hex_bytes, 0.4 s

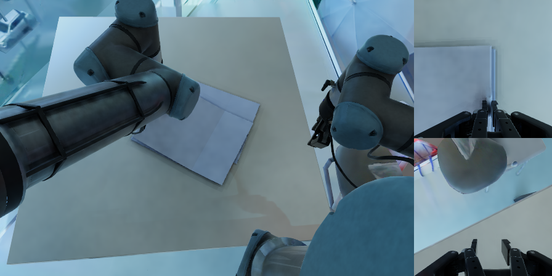R 319 666 349, 0 100 1, -38 1 -92, 44. L -114 690 455, -1 100 0, -89 0 46, 9. Camera 753, 5 89 45, 100 -5 0

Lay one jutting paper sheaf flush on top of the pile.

80080080080080080080E80181284E800800800FF1
